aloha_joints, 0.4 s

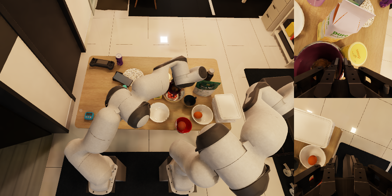R joints -37 -17 -20 -137 -6 121 -30, 242 -635 364, 1 -1 -100, -93 -37 0, 26. L joints -39 44 -12 -78 42 115 141, 566 -223 219, 37 33 -87, 88 18 44, 9. Camera -97 -11 1257, 45 -2 -89, 0 -100 2
[-0.683, 0.770, -0.211, -1.369, 0.741, 2.004, 2.463, 0.10, -0.646, -0.289, -0.345, -2.383, -0.111, 2.112, -0.519, 0.31]

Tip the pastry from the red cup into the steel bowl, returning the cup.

[-0.691, 0.817, -0.200, -1.313, 0.773, 2.028, 2.503, 0.00, -0.646, -0.289, -0.345, -2.383, -0.111, 2.112, -0.519, 0.31]
